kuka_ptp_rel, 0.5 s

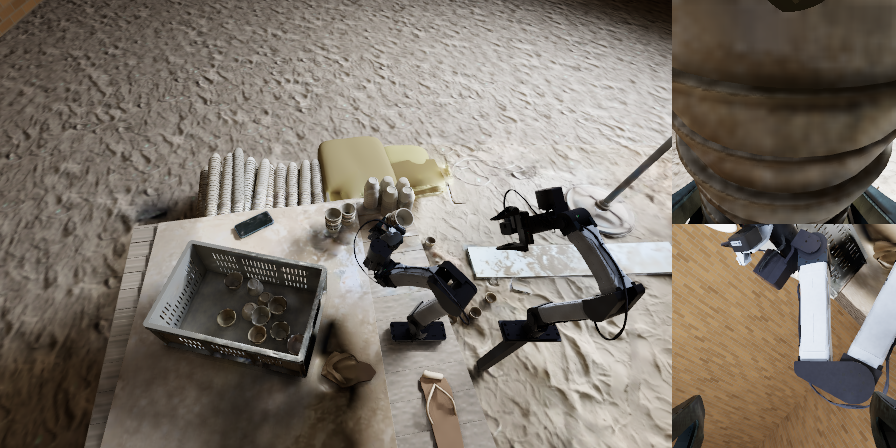R joints 18 72 85 -66 -76 86, 173 15 392, -15 97 -19, -71 -24 -66, 91. L joints 47 76 29 52 75 18, 313 307 245, 88 -47 2, -42 -82 -38, 69. Camera -426 542 1255, 59 -2 -81, -2 -100 2

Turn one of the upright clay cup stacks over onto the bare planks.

R: PTP_REL {A1 -0.01, A2 -0.11, A3 -0.04, A4 0.19, A5 -0.18, A6 0.28}
R: GRIP(90.6)
L: PTP_REL {A1 -6.28, A2 -4.85, A3 -2.80, A4 9.50, A5 2.27, A6 -7.47}
L: GRIP(66.7)
